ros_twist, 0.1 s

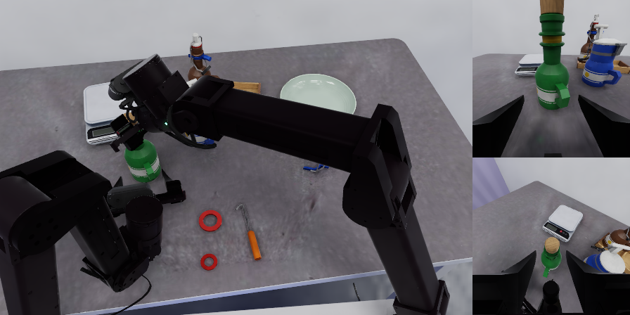R 381 159 203, 57 54 -62, 69 -72 1, 52. L 345 175 58, 97 12 -20, 12 -99 -1, 87. Camera -117 14 717, 60 -6 -80, -10 -100 0

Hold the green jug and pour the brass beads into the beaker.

right_twist: {linear: {x: 0.000, y: 0.000, z: 0.000}, angular: {x: 0.00, y: 0.00, z: 0.00}}
right_gripper: {position: 0.052}
left_twist: {linear: {x: 0.021, y: -0.005, z: -0.008}, angular: {x: 0.00, y: 0.00, z: 0.00}}
left_gripper: {position: 0.088}
